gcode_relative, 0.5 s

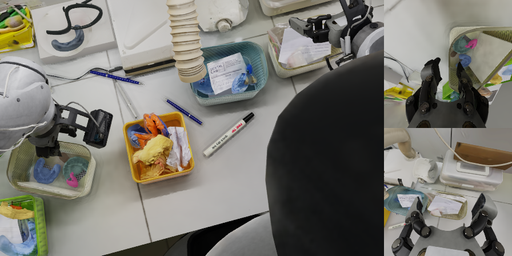R 461 -252 192, 81 10 -58, 13 -99 1, 121. L 388 315 69, -11 5 -99, -89 44 12, 35. Camera 152 102 946, 20 -6 -98, -30 -95 0

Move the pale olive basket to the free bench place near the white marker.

T2 G91 G1 X-0.6 Y-0.3 Z-0.2 A0.0 B0.0 C0.0 S0.0
